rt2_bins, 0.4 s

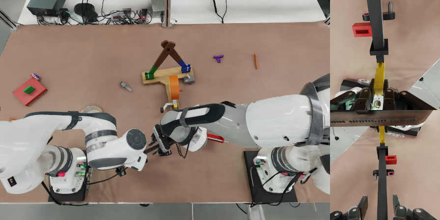R 54 90 96, -31 63 -71, 90 44 0, 42. L -26 265 126, -18 44 -88, -91 -41 -2, 14. Camera -53 19 934, 35 1 -94, 0 -100 -1

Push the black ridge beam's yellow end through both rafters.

0 128 127 128 128 128 128 129 128 128 128 128 128 128 255
